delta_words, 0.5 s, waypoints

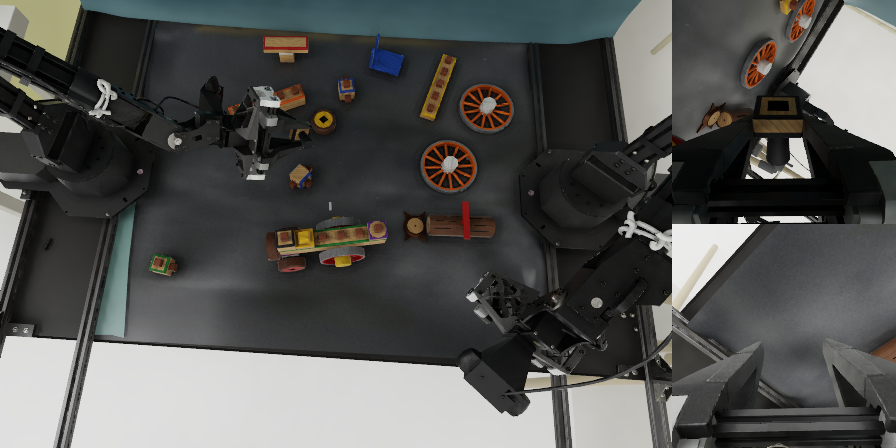R 254 650 30, 0 100 0, -73 0 69, 43. L -54 654 345, 86 44 25, 27 -82 51, 30. Camera 811, 1 96 27, 100 -1 0

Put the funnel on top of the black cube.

R right 0 tipaway 0 L left 6 up 31 near 97 tipnear 35 ccw 9 tipright 26 close 30
